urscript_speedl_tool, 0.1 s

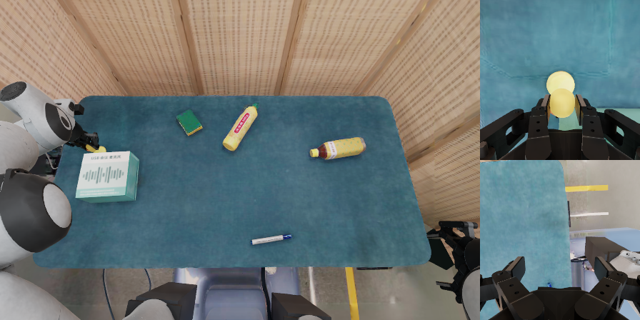R 424 537 -18, 2 100 0, -8 0 -100, 85. L -561 806 368, 0 100 0, 100 0 7, 30. Camera 881, 1 93 36, 100 -1 0

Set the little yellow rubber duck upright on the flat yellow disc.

speedl(in_tool([0.000, 0.000, 0.000, 0.00, 0.00, 0.00]), a=5) # right
rq_move(0) # right
speedl(in_tool([0.004, -0.004, 0.049, 0.00, 0.00, 0.00]), a=5) # left
rq_move(255) # left
